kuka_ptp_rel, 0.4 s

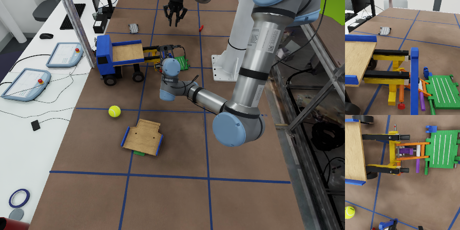R joints 34 -37 113 -101 111 149, 413 38 357, 13 37 -92, -95 -23 -22, 32. L joints -43 -105 -94 -171 -123 -17, 455 196 205, 16 -78 -61, -97 -24 4, 9. Camera 379 1118 998, 2 -57 -82, -100 -3 0

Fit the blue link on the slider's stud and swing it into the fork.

R: PTP_REL {A1 -0.22, A2 1.67, A3 -1.81, A4 1.02, A5 -0.12, A6 4.30}
L: PTP_REL {A1 1.10, A2 -3.99, A3 2.06, A4 -5.40, A5 0.59, A6 3.54}
L: GRIP(0.0)
